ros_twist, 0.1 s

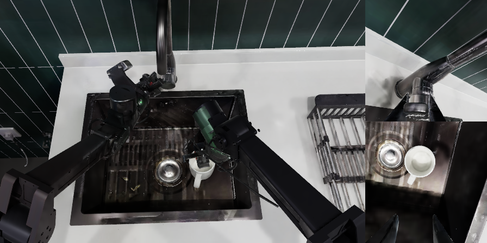R 359 -123 67, 22 3 -98, 17 -98 1, 39. L 584 41 117, 91 -33 -26, -7 -73 68, 23. Camera 67 -28 829, 46 -2 -89, -4 -100 0

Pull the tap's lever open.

right_twist: {linear: {x: 0.000, y: 0.000, z: 0.000}, angular: {x: 0.00, y: 0.00, z: 0.00}}
right_gripper: {position: 0.040}
left_twist: {linear: {x: -0.029, y: -0.012, z: -0.012}, angular: {x: -0.01, y: -0.15, z: 0.14}}
left_gripper: {position: 0.008}
